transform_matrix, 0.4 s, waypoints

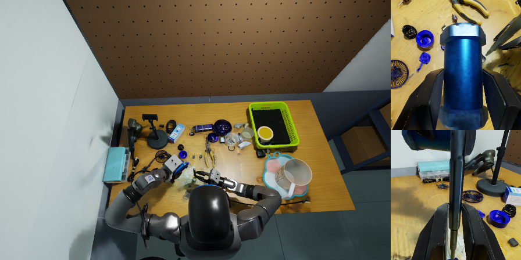R 235 30 130, 35 93 -3, 94 -35 0, 12. L 243 116 191, 42 -46 -78, -74 -67 0, 36. Camera -10 50 1037, 47 -2 -88, -4 -100 1
right matrix: 0.008 0.935 0.354 0.235 0.028 -0.354 0.935 0.030 1.000 0.003 -0.029 0.130; gripper: 0.012
left matrix: 0.528 -0.740 0.417 0.243 -0.578 -0.673 -0.462 0.116 0.622 0.003 -0.783 0.191; gripper: 0.036

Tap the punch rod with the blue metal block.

right matrix: 0.158 0.927 0.341 0.238 0.392 -0.376 0.840 -0.017 0.906 0.001 -0.422 0.133; gripper: 0.000
left matrix: 0.627 -0.605 0.491 0.245 -0.476 -0.796 -0.373 0.138 0.616 0.000 -0.787 0.140; gripper: 0.000
